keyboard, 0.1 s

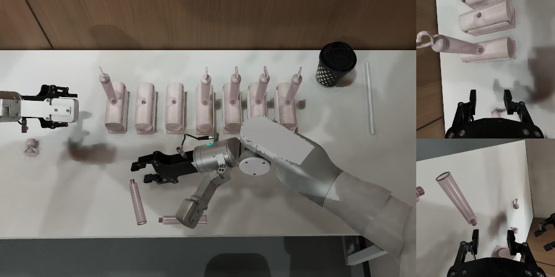R -124 802 291, -88 47 -2, -46 -86 23, 42. L -292 754 423, 44 78 44, -4 51 -86, 42. Camera 872, 1 91 42, 100 -2 0

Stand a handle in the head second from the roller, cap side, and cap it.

R> d2 f1 s5 i3 q3 l1 L> a2 f3 e1 j3
